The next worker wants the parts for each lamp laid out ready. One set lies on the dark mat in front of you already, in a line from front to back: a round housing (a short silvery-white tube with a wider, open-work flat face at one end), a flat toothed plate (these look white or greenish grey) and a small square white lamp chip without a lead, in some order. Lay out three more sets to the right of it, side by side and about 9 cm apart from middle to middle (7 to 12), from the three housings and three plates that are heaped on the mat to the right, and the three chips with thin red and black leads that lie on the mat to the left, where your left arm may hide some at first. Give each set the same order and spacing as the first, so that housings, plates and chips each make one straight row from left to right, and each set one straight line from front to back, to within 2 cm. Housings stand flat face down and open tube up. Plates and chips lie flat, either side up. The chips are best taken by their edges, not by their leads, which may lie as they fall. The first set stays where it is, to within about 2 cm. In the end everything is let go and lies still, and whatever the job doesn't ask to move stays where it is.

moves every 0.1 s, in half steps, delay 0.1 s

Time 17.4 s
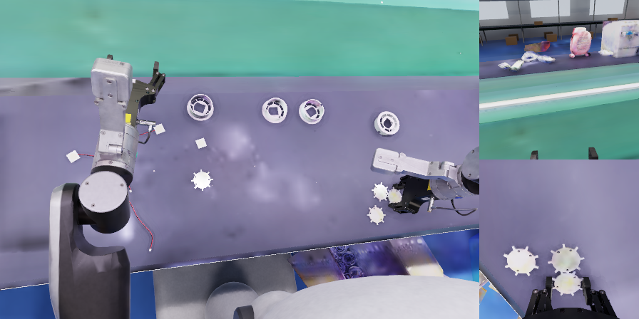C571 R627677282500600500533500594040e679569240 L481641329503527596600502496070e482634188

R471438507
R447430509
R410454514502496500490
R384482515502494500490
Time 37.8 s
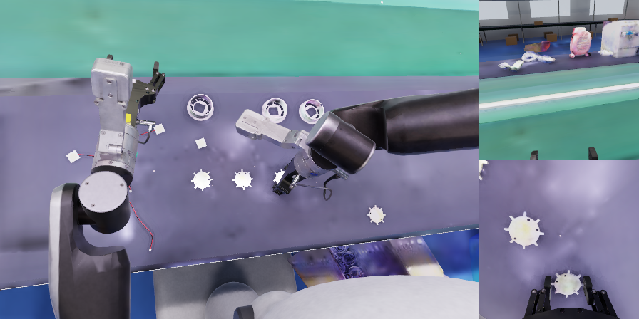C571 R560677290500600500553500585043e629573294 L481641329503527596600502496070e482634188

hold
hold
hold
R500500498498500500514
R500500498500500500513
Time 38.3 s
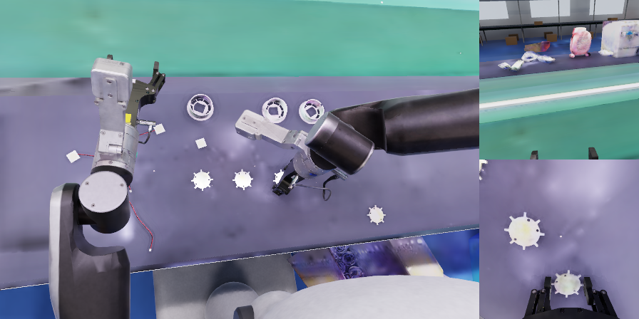C571 R560677290500600500553500585044e629574294 L481641329503527596600502496070e482634188

R500500500500500500509
hold
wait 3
R500478500
R500458500
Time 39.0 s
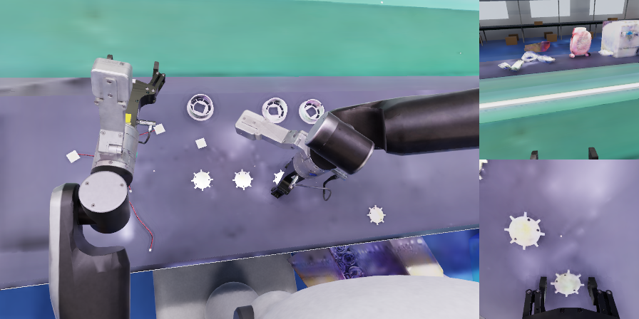C571 R560677289500600499553500585055e630573294 L481641329503527596600502496070e482634188

R520438504502496500500
R544430500502492500500
R581454498502492502500
R607482492502492502500
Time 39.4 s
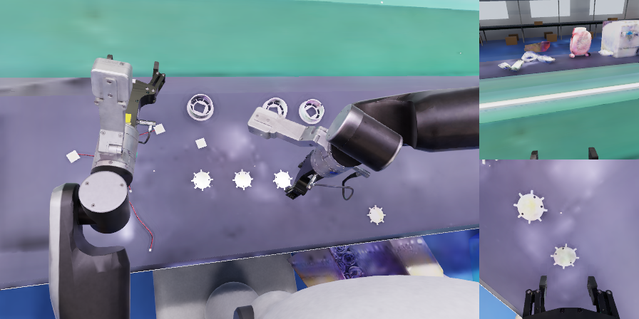C571 R566666288500600499549500587055e637567291 L481641329503527596600502496070e482634188

R624498484500494500500e618492425
R622498481500494500500e613492412
R624496484500494500500
R622498483498496500500
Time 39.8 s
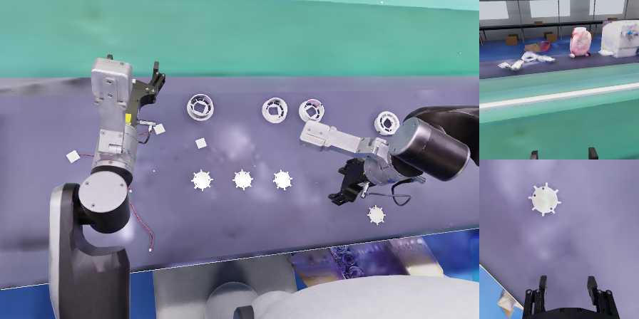C571 R589665285500600500541500591055e659565276 L481641329503527596600502496070e482634188

R616500483498498500500
R608498482500498500500
R572510487
R539524496500500502500
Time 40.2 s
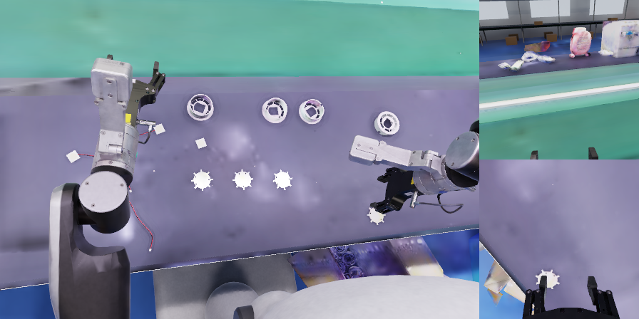C571 R612666282501600500538500593055e675566254 L481641329503527596600502496070e482634188

R514518497
R506506499
hold
hold
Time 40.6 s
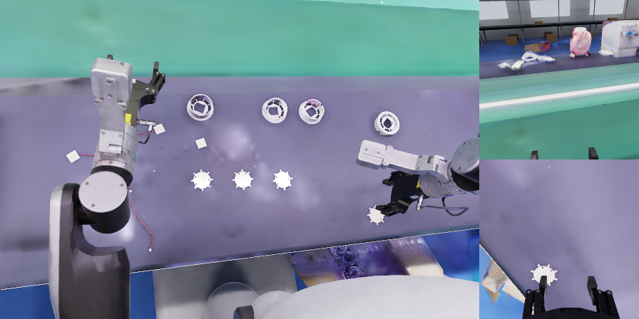C571 R614669281500600499537501593055e676567250 L481641329503527596600502496070e482634188

R499510486
R501522472
R502530456
R502532452
R500528460
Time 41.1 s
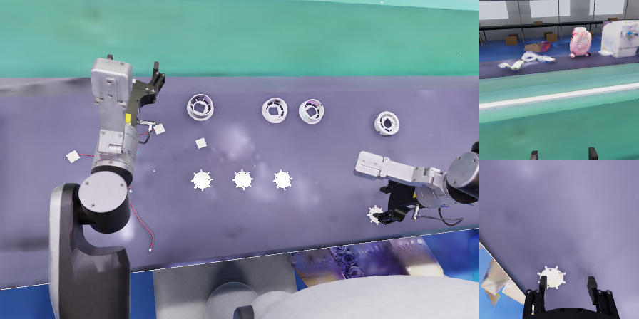C571 R615673276500600500537500593055e677568248 L481641329503527596600502496070e482634188

R501522468e503516488
R501516484e503514492
R501516486
R500508496500502500495
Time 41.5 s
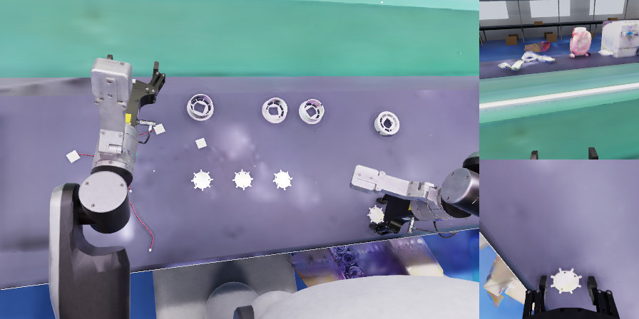C571 R615677272500600500537500593055e677570247 L481641329503527596600502496070e482634188

R500502500500500500495
R498500500500500500495
R500500502500500500495
R500500502502500500495
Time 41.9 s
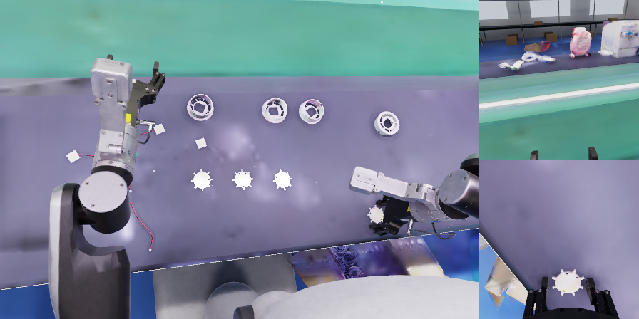C571 R615677272500600499537501593049e677570247 L481641329503527596600502496070e482634188

R500500502500500500495
R500500500500500500495
R500500500500500500495
R500500500500500500495
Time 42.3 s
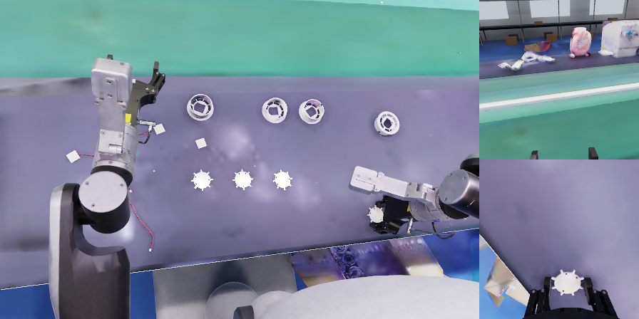C571 R615677272500600499537501593043e677570247 L481641329503527596600502496070e482634188

R500500500500500500495
R500500500500500500495
R500500500500500500495
R500500500500500500495
